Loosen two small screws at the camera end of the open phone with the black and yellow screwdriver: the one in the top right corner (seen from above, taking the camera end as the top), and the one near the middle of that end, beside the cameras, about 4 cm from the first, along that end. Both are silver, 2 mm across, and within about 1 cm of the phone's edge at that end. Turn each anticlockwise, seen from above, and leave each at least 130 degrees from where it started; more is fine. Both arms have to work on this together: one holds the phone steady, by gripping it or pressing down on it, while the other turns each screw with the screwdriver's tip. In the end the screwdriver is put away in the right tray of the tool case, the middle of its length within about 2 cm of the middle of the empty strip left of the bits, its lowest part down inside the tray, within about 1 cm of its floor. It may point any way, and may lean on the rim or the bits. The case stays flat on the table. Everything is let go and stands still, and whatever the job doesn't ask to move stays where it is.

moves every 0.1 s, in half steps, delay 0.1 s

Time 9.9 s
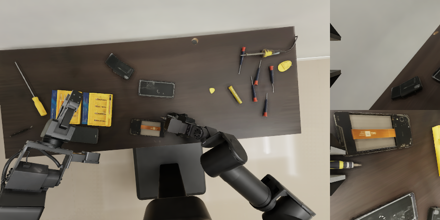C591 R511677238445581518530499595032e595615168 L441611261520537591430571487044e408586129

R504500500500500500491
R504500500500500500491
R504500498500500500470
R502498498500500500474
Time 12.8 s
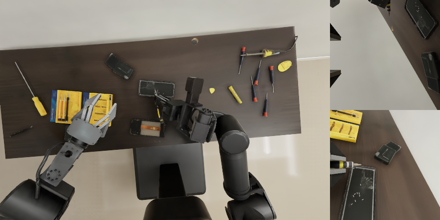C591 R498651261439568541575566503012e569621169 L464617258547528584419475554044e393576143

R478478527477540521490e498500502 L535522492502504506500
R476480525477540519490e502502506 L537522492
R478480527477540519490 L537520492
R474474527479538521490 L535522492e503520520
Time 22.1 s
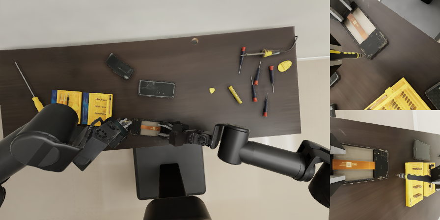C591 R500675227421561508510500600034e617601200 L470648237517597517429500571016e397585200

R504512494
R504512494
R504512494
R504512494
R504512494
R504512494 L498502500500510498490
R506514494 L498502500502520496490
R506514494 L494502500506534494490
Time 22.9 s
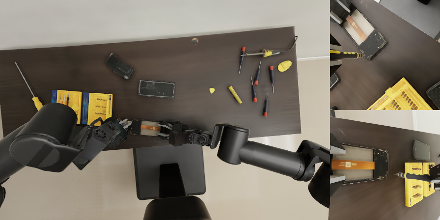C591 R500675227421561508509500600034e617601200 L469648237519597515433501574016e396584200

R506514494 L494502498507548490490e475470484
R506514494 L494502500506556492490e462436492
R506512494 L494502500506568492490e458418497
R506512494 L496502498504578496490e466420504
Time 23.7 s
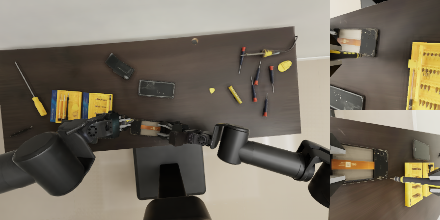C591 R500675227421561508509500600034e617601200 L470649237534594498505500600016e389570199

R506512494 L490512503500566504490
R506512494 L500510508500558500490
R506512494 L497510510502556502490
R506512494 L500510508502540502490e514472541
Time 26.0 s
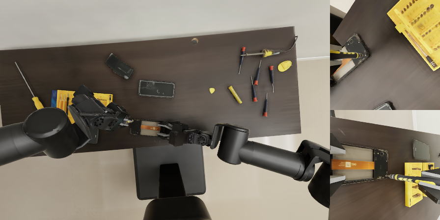C591 R500675227421561508509500600034e617601200 L469654238524595479565500576016e393557212

R506512494
R506512494
R506512494
R506512494
R506512494
R506512494 L500502500
R506512494 L500508500
R506512494 L500510500
R506514494 L500508498e505490510
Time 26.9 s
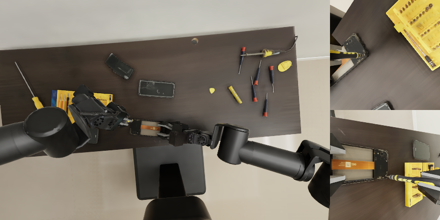C591 R500675227421561508509500600034e617601200 L469654238524595479565500576016e393557213

R506514494 L498508496500496500490e505484512
R506514494 L498504496500494500490
R506514494 L496502496500484502490
R506514494 L496500494500474502490
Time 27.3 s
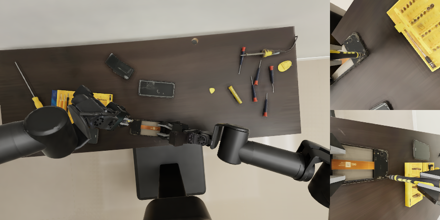C591 R500675227421561508509500600034e617601200 L469654238525595479563500577016e394555214

R506514494 L496500494500466500490e494488494
R506512494 L498502494500462500490e496490494
R506512494 L496504494500462502490
R506512494 L498504494500462500490
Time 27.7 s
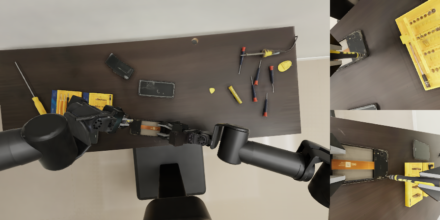C591 R500675227421561508509500600034e617601200 L469654238529595486544500590016e393553213

R506512494 L498504494498462500490
R506512494 L498502494498460500490
R506512494 L498502492500460500490
R506512494 L498502492500462500490
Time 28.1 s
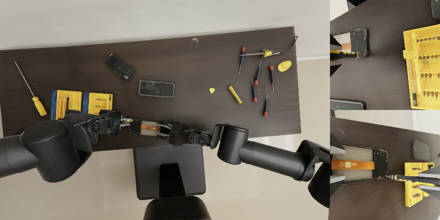C591 R500675227421561508509500600034e617601200 L469654238532595496512500599016e391556210

R506512494 L500502492500462500490
R506512494 L500502492498460500490
R506512494 L500504492498460500490
R506512494 L500504494498462500490
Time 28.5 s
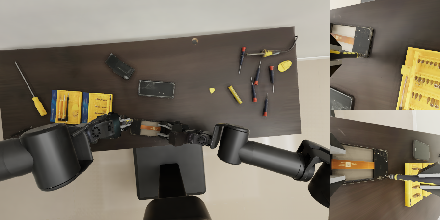C591 R500675227421561508509500600034e617601200 L469654237532595506483500599016e391560207

R506512494 L498504494498462500490
R506512494 L498506494498460500490
R506512494 L498506492498460500490
R506514494 L498506492498460500490
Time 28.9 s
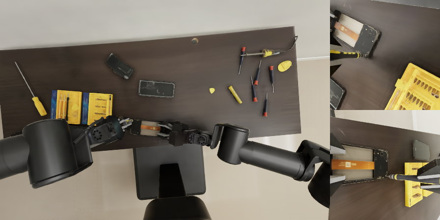C591 R500675227421561508509500600034e617601200 L469654237529595515456500590016e390563206

R506514494 L496506492498460500490
R506514494 L496508492498462500490
R506512494 L498508492498462500490
R506512494 L499508490498460500490
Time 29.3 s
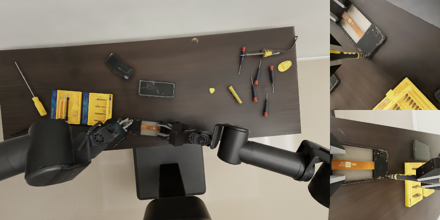C591 R500675227421561508509500600034e617601200 L469654237524594523432500574016e390566203

R506512494 L497506490496460500490e497524478
R506512494 L497506488496462500490e497524478
R506512494 L499506490496460500490
R506512494 L501506490498460500490
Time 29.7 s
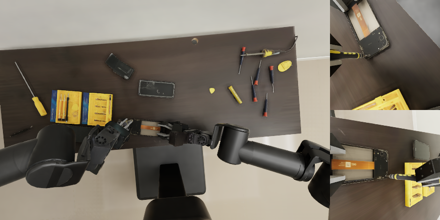C591 R500675227421561508509500600034e617601200 L469654237517594528414500551016e389569200

R506512494 L501506488498462500490
R506512494 L501506488498462500490
R506512494 L501506488496462500490
R506512494 L503508488496462500490
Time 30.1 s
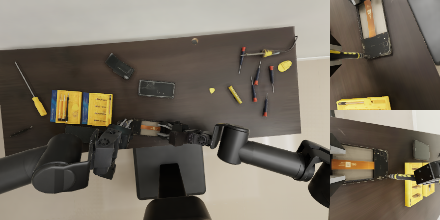C591 R500675227421561508509500600034e617601200 L469654237508594532403500524016e390573198

R506512494 L503508488498462500490
R506512494 L503508488498460500490
R506512494 L505506488496462500490
R506512494 L505506488496462500490
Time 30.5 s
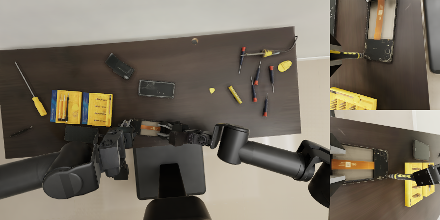C591 R500675227421561508509500600034e617601200 L470654236499594534400500495016e392577197

R506512494 L505506488496462500490e517540489
R506512494 L505506488498462500490e519542489
R506514494 L507508490498460498490
R506514494 L507508490498462498490
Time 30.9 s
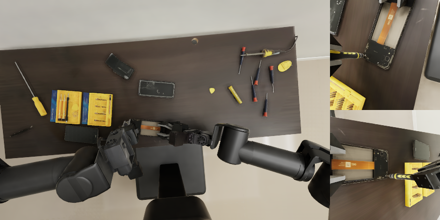C591 R500675227421561508509500600034e617601200 L470654236489594532406500466016e395585197

R506514494 L506508492498462498490
R506514494 L506508492496462498490
R506512494 L504508492496470500490
R506512494 L504508492498478500490
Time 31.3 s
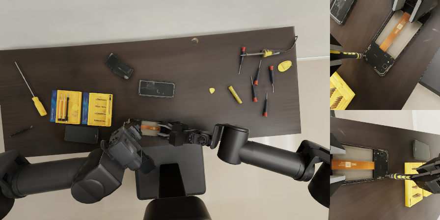C591 R500675227421561508509500600034e617601200 L470654236482594527419501442016e400591197

R506512494 L504508492498490500490
R506512494 L504506492
R506512494 L502506492
R506512494 L502506492
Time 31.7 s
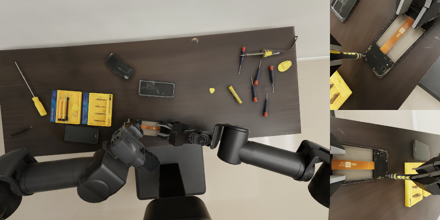C591 R500675227421561508509500600034e617601200 L470654236479594526423501436016e402594198

R506512494 L500500500500500500490
R506512494
R506512494
R506512494
R506512494
R506512494
R506512494
R506512494
R506512494
R506512494
R506512494
R506512494
R506512494 L500498498
R506512494 L500496498
R506512494 L500492500
R506512494 L500486500
R506514494 L500486500502510500490
R506514494 L498486498502518500490
R506514494 L496492494502536500490
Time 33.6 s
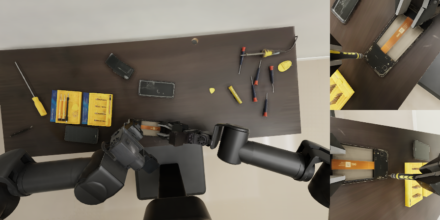C591 R500675227421561508509500600034e617601200 L471652236480594527420501439016e401592198

R506514494 L496494494502552500490e458444494
R506514494 L490496491502560500490
R506514494 L490496493504562500490
R506514494 L488496493502564502490
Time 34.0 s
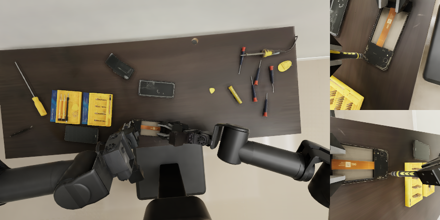C591 R500675227421561508509500600034e617601200 L471652234493594533403502474016e394582196

R506514494 L490496495502564500490
R506514494 L488496499502562500490
R506514494 L488498499502562502490
R506514494 L488498503504562502490
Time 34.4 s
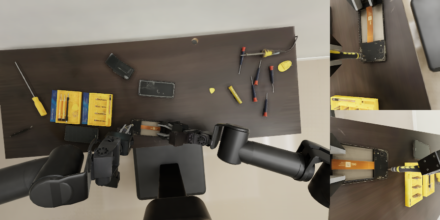C591 R500675227421561508509500600034e617601200 L470652231510594532402503521016e388572194

R506514494 L488498503502564502490
R506514494 L488498503502562502490
R506514494 L492496506504562500490e498490504
R506512494 L492496504502564500490e500494504
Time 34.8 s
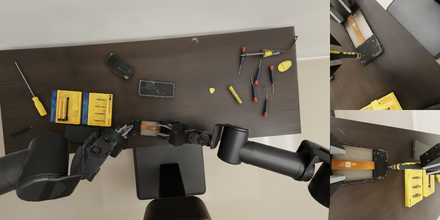C591 R500675227421561508509500600034e617601200 L469652230524594525423503564016e387567195

R506512494 L494498502502562500490
R506512494 L496496500502562502490
R506512494 L498496498502564502490
R506512494 L498496496500566500490
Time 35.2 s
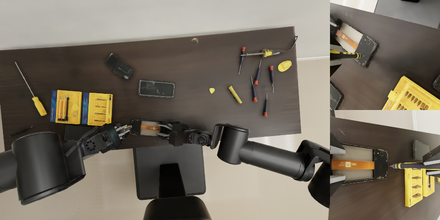C591 R500675227421561508509500600034e617601200 L468652231533594512460502592016e387565196

R506512494 L498498492500564500490
R506512494 L496500492500564500490
R506512494 L496502492500564500490
R506512494 L494502494500564502490
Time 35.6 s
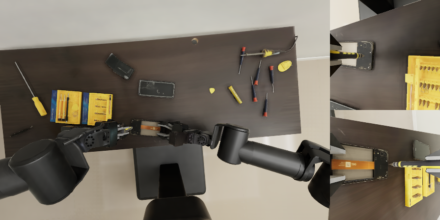C591 R500675227421561508509500600034e617601200 L468651230535593496508501600016e387563197

R506512494 L494502496500562502490
R506512494 L498504498500560502490
R506512494 L496504500500558502490
R506510494 L498506500500542500490
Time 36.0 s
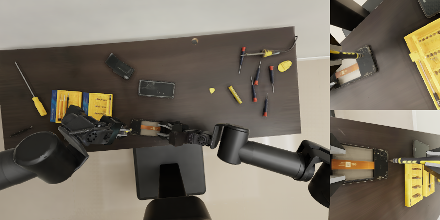C591 R500675227421561508509500600034e617601200 L468651228529594481551502586016e387560200

R506510494 L496508502502526500490
R506512494 L496506500500512502490e508478527
R506512496 L496504502
R506514496
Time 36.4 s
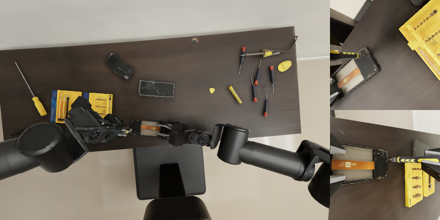C591 R500675227421561508509500600034e617601200 L468653228526594476565502576016e389558205

R506514494
R506514494
R506514494
R506514494
R506514494
R506514494
R506514496
R506514494 L500502502
R506512494 L498504504
R506512494 L498506502
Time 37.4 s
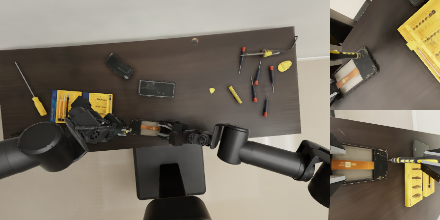C591 R500675227421561508509500600034e617601200 L467653228525594476565502576016e389557206

R506514494 L498508500e507478520
R506514494 L500506498e507478518
R506514494 L496500502
R506514494
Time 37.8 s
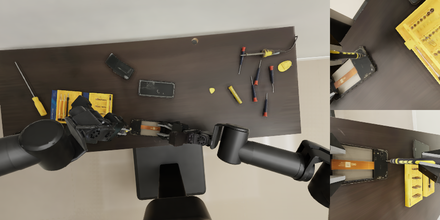C591 R500675227421561508509500600034e617601200 L467654229525594476565502576016e390555208

R506514494
R506514494
R506514494
R506514494
R506514494
R506512494 L500500498
R506512494 L500500496
R506512494
R506512494 Le507474516
R506512494 Le507474516
R506512494 L496498502
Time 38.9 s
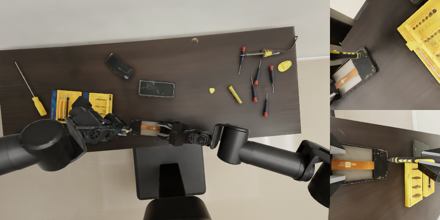C591 R500675227421561508509500600034e617601200 L467654228525594476565502576016e391554209

R506514494
R506514494
R506512494
R506512494
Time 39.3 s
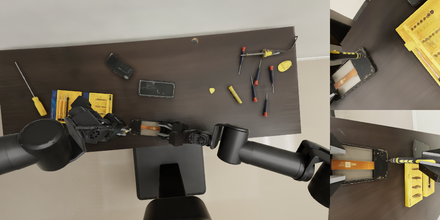C591 R500675227421561508509500600034e617601200 L467654228525594476565502576016e391553210

R506514494
R506514494
R506512494
R506512494
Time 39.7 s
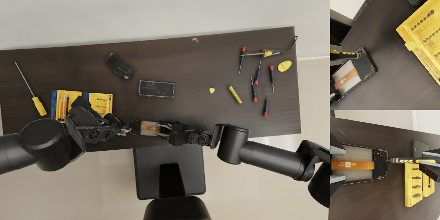C591 R500675227421561508509500600034e617601200 L467654228525594476565502576016e391552210

R506514494 L500502500
R506514494 L500508500
R506512494 L500510500
R506512494 L498510498e507490512
R506514494 L496508500500496500490e507484514
R506514494 L490506499500494502490
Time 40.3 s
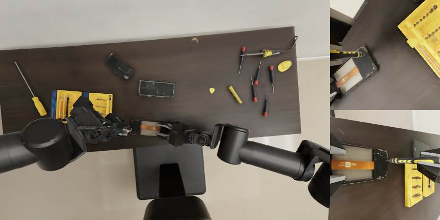C591 R500675227421561508509500600034e617601200 L468654228527593476565501576016e392551212

R506514494 L488506499500482504490
R506514494 L490504497500474504490
R506514494 L490504495498466502490e493492490
R506514494 L492504494498460500490e493494488
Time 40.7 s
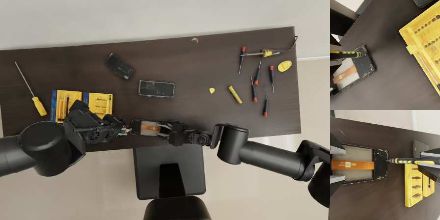C591 R500675227421561508509500600034e617601200 L468654229529594480554501584016e391550210

R506514494 L492504494500460502490
R506514494 L492504494498460502490
R506514494 L494506494498460502490
R506514494 L494506492498460502490
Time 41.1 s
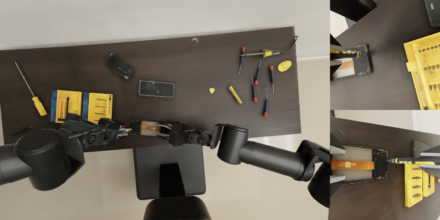C591 R500675227421561508509500600034e617601200 L467654228533594488531501595016e390550208

R506514494 L494506492498460502490
R506514494 L494506492498460502490
R506514494 L494504492498460500490
R506514494 L495504490498460500490
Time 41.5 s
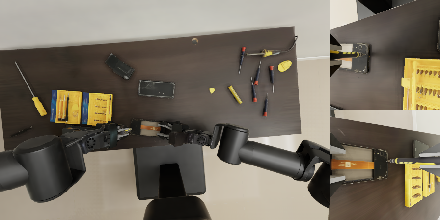C591 R500675227421561508509500600034e617601200 L467654228535594500499501600016e388554204

R506514494 L495504490498460502490
R506512494 L495504490498462502490
R506512494 L497506490498462500490
R506512494 L497508490496460500490
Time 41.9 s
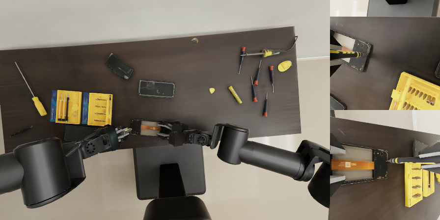C591 R500675227421561508509500600034e617601200 L467654228534594509474500596016e387556201

R506512494 L497508490496460500490
R506512494 L497508490496460502490
R506512494 L495506490496460502490
R506512494 L497506490496462500490e495520478
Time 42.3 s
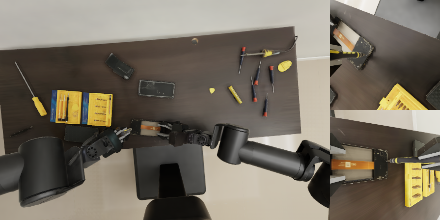C591 R500675227421561508509500600034e617601200 L467654227530593520444501583016e386559199

R506512494 L497508488498462500490e495522476
R506512494 L499508488498460500490
R506512494 L497508488496460500490
R506512494 L497508488496460500490
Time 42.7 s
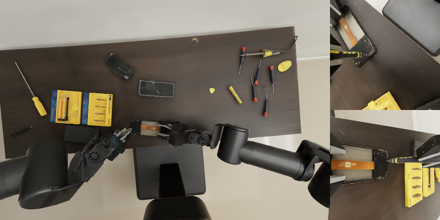C591 R500675227421561508509500600034e617601200 L467654227524593528423501563016e386562195

R506512494 L499506488496462502490
R506514494 L499506486496462502490
R506514494 L501508488498462500490
R506512494 L501508488498462500490
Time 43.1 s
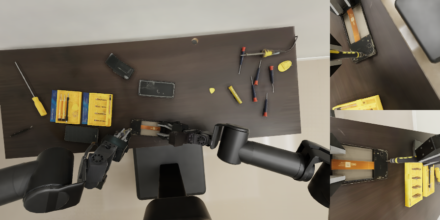C591 R500675227421561508509500600034e617601200 L467654227515593533408501538016e386565194

R506512494 L501508486496462500490
R506514494 L501508486496460500490
R506514494 L503508486496462500490
R506514494 L503510486496462500490
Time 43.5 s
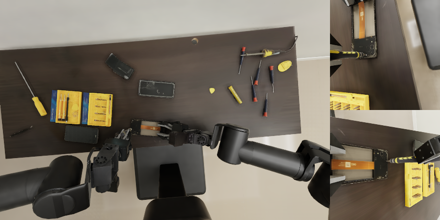C591 R500675227421561508509500600034e617601200 L467654227505593536401502510016e387570194

R506514494 L503510488496462500490e514540495
R506514494 L505508488496462500490e516544495
R506514494 L505508488496462500490
R506514494 L505508488496462500490
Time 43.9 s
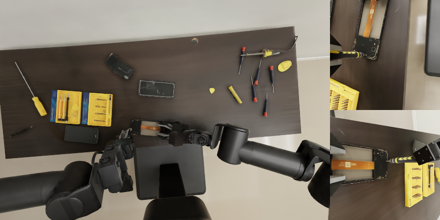C591 R500675227421561508509500600034e617601200 L468654226495593536402502481016e390577194

R506514494 L505508490498462498490
R506512494 L505508490498462500490
R506512494 L504510492498462500490
R506512494 L504510492498462500490
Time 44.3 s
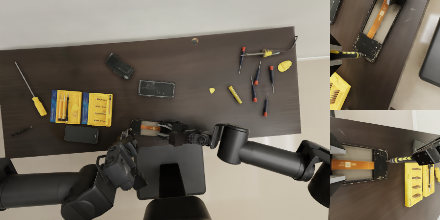C591 R500675227421561508509500600034e617601200 L468654226485593533411502454016e395585196

R506512494 L502510494498470500490
R506512494 L502508494498478500490
R506514494 L498508494498488500490
R506514494 L498508494
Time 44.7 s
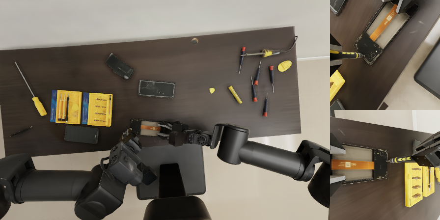C591 R500675227421561508509500600034e617601200 L469655226480594529422503437016e400591197

R506514494 L496506496
R506514494 L496506496
R506514494 L500500500500500500490
R506514494
R506514494
R506512494
R506512494
R506512494
R506512494
R506512494
R506512494
R506512494
R506512494
R506512494
R506508494 L500498500
R506506494 L500496500
R506498496 L500488500
